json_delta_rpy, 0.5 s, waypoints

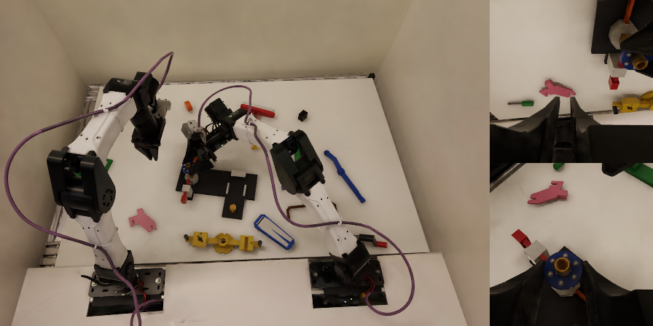R 325 142 92, -51 83 -23, 86 52 -2, 40. L 333 235 156, 6 -2 -100, -18 -98 1, 12. Camera -169 -24 945, 51 -1 -86, -4 -100 -1

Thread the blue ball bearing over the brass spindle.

{"right": {"position": {"x": -2.1, "y": 1.2, "z": -22.5}, "rotation": {"roll": 0.3, "pitch": -0.1, "yaw": 0.5}, "grip": 0.31}, "left": {"position": {"x": 0.0, "y": -0.1, "z": 0.0}, "rotation": {"roll": 0.1, "pitch": 0.0, "yaw": 0.0}}}
